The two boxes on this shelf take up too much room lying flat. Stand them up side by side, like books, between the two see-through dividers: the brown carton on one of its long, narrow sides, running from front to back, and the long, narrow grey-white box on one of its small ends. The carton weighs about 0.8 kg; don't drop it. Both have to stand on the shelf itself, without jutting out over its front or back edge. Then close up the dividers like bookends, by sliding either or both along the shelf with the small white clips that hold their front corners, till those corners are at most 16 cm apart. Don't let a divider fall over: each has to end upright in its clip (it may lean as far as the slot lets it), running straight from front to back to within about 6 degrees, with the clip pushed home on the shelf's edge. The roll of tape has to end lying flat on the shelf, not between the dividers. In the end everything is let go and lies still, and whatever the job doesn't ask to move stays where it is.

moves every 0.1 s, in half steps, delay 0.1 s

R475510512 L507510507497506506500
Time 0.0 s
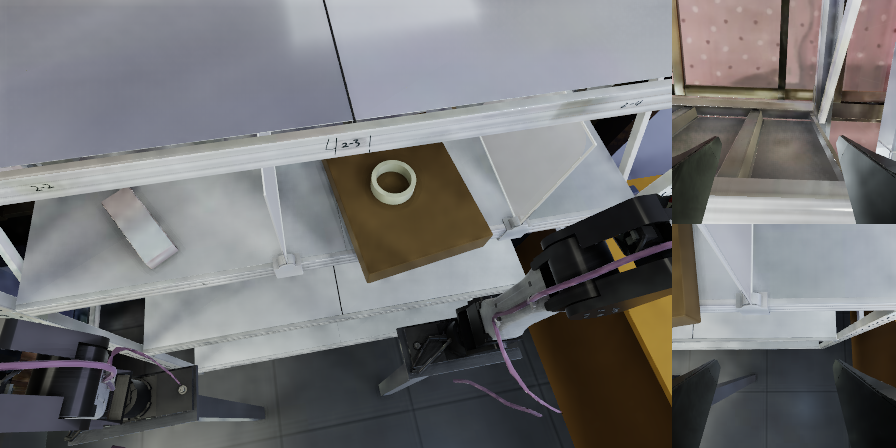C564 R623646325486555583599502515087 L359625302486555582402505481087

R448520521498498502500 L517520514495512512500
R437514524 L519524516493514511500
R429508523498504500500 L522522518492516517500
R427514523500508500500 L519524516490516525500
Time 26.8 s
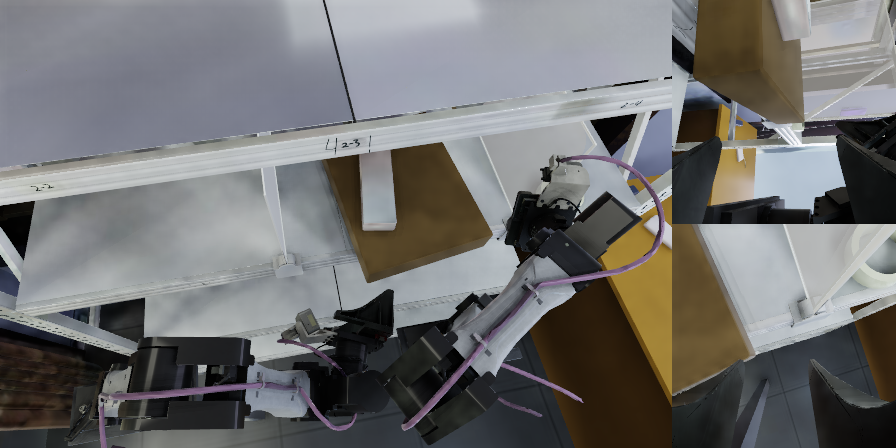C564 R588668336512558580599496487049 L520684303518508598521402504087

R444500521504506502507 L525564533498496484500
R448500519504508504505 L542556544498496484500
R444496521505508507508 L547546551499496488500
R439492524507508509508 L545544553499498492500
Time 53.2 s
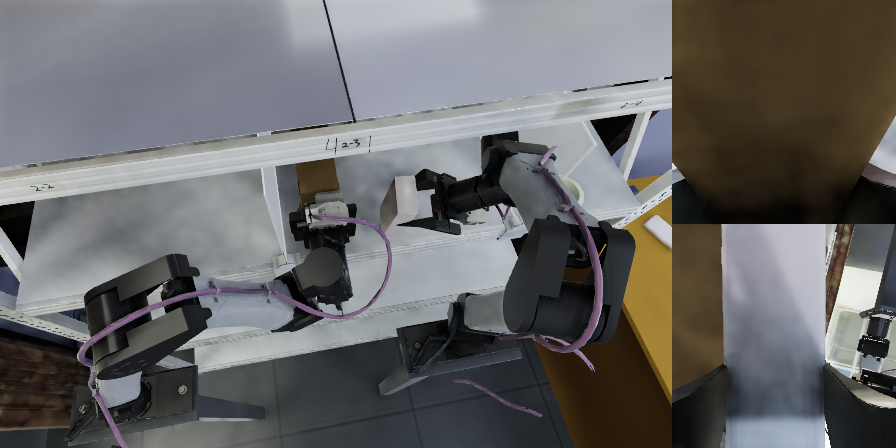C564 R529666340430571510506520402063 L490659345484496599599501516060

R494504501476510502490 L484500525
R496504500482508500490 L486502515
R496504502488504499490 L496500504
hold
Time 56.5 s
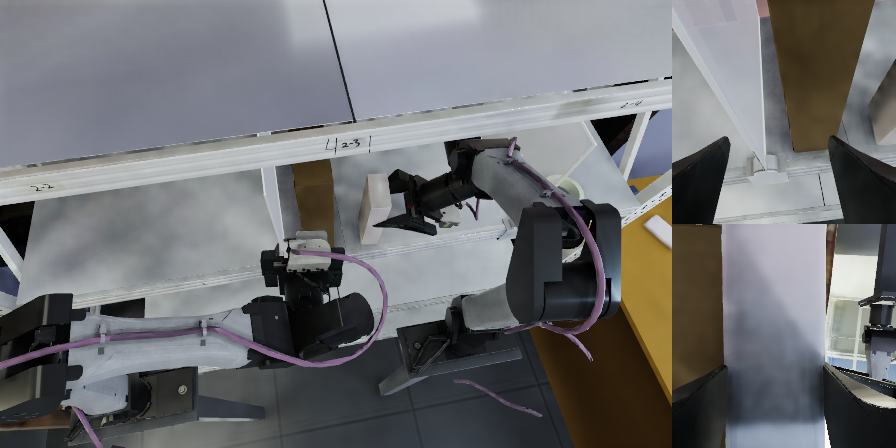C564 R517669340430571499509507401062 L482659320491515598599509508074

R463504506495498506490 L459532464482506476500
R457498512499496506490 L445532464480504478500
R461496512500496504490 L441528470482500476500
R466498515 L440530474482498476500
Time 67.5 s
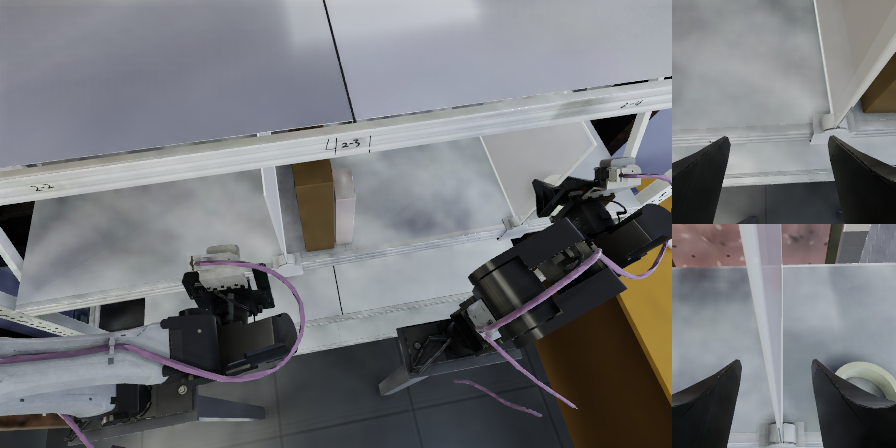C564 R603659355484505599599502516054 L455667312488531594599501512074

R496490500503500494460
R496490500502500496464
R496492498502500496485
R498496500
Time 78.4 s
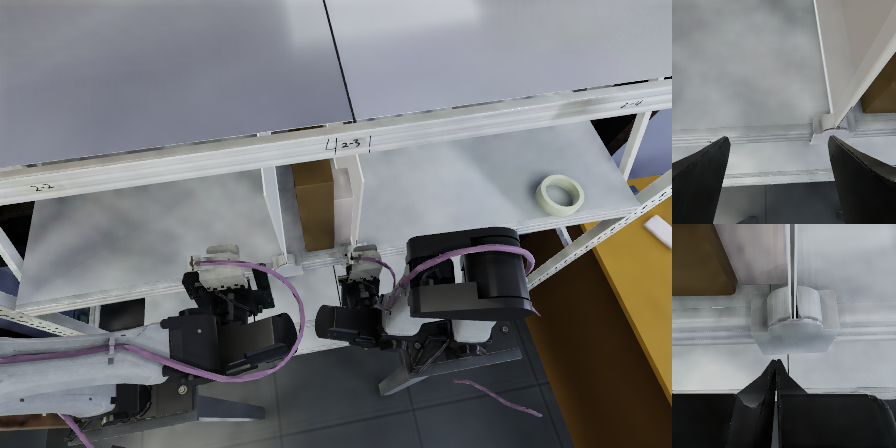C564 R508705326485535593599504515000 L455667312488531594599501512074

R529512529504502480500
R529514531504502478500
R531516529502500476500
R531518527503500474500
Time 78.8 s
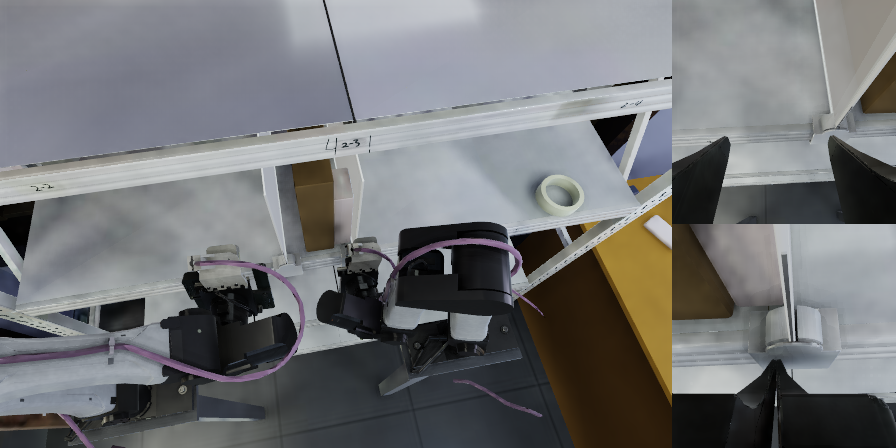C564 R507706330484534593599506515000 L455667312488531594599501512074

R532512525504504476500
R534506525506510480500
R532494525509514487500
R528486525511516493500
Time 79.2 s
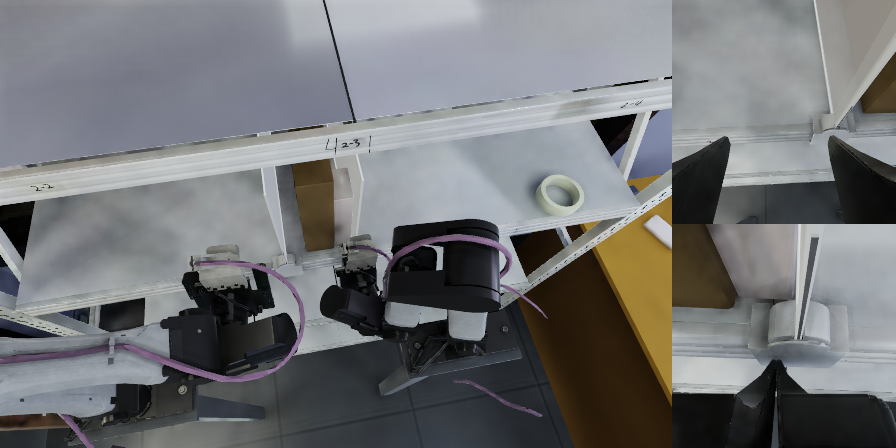C564 R507708330480538590598502521000 L455667312488531594599501512074

R517482508513512495500
R509480489512506497500
R500470476512506501514
R491464465509504509507
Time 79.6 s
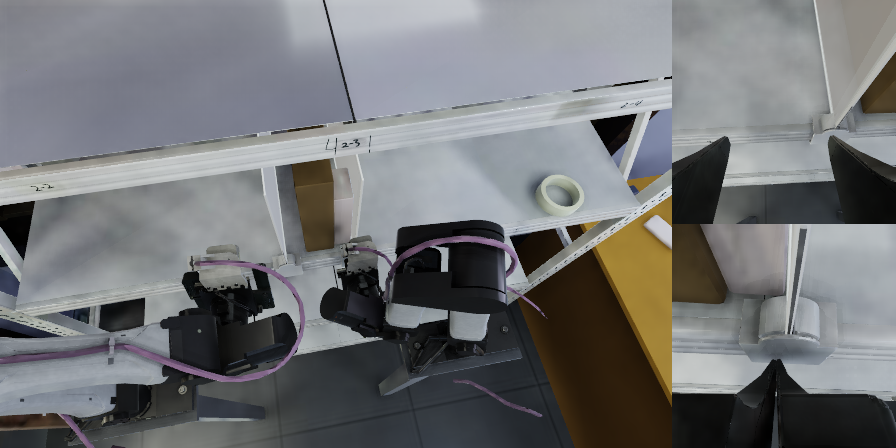C564 R509708329482538591598496521001 L455667312488531594599501512074

R499448468509504513527
R509438473509502515521
R515432485507504515515
R520434498507506513500
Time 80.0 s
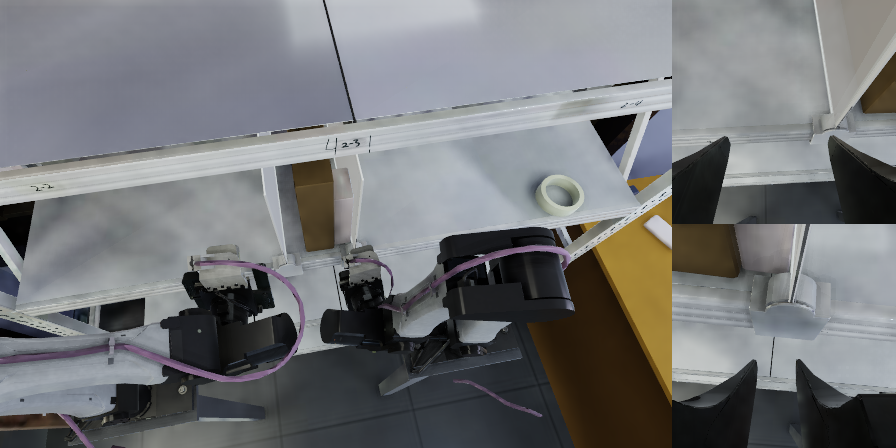C564 R511702322480539590597494524029 L455667312488531594599501512074

R512454505507506509500
R503472506507506507500
R503486506508504501500
R503488506508504501500
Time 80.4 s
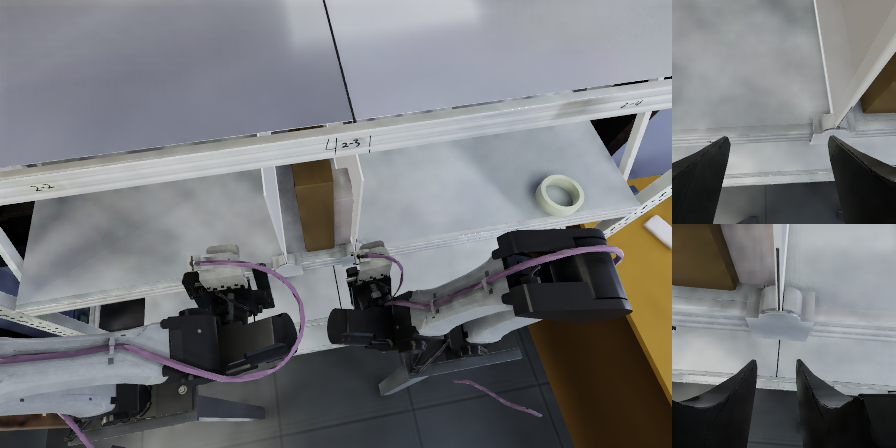C564 R513696322479539590597498523030 L455667312488531594599501512074

R501488506508504501500
R501488506508504501500
R501490506508504501500
R502492504506502499500
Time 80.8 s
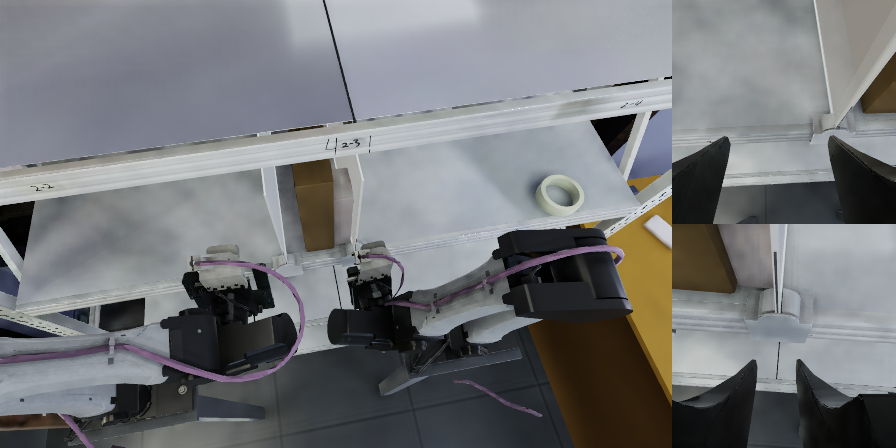C564 R513696322480537591597499522030 L455667312488531594599501512074

R502496502
hold
hold
hold
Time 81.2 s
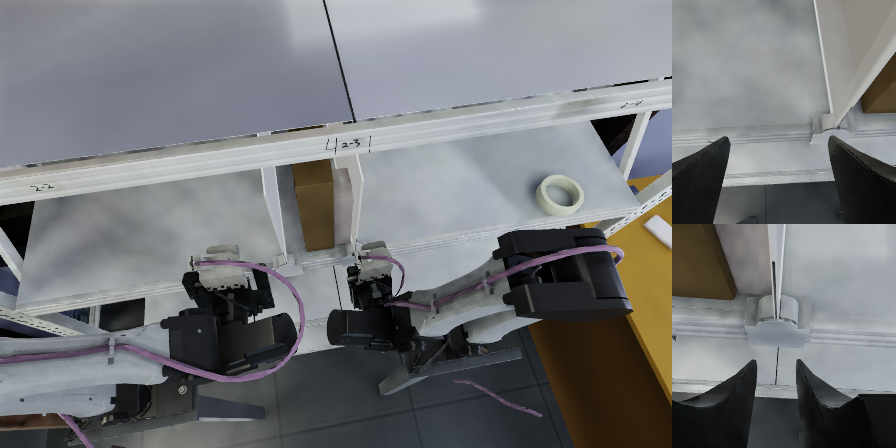C564 R513694322480535592598498522030 L455667312488531594599501512074

hold
hold
hold
hold
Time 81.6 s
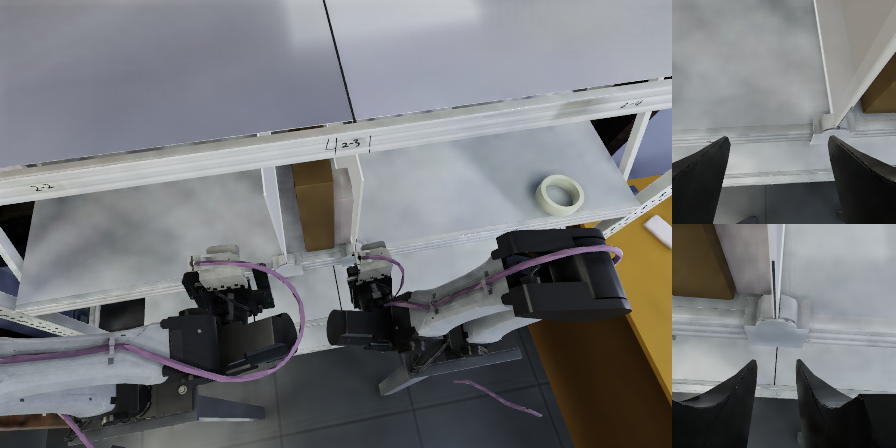C564 R513695322480535592598498522030 L455667312488531594599501512074

hold
hold
hold
hold
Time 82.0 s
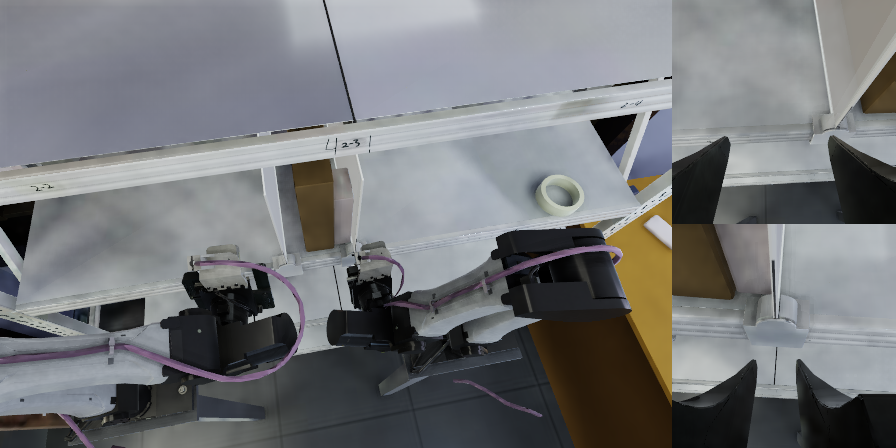C564 R513695322481535592598498522030 L455667312488531594599501512074

hold
hold
hold
hold
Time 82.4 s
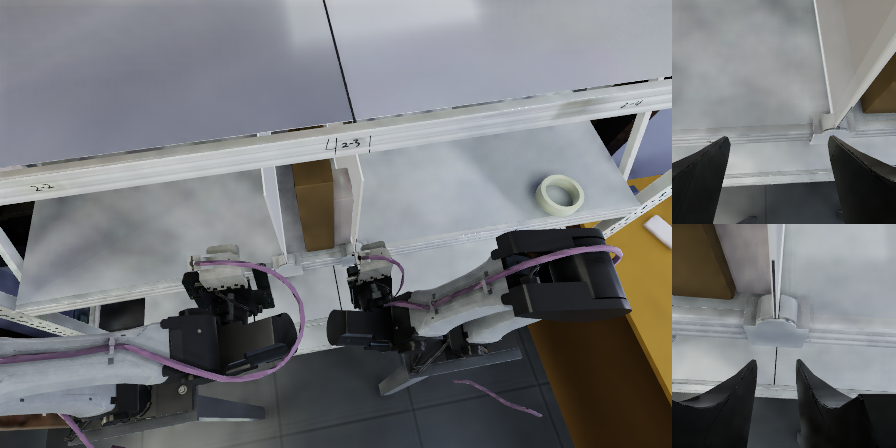C564 R513695322481535592598498522030 L455667312488531594599501512074

hold
hold
hold
hold
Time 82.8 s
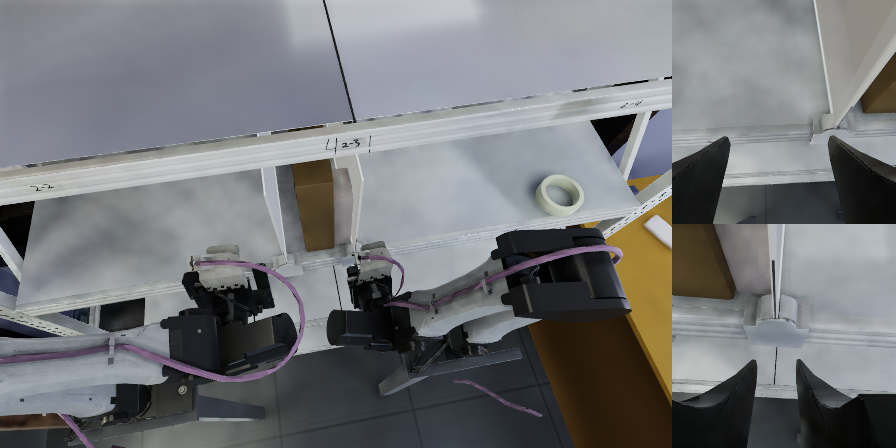C564 R513695322481535592598498522030 L455667312488531594599501512074

done
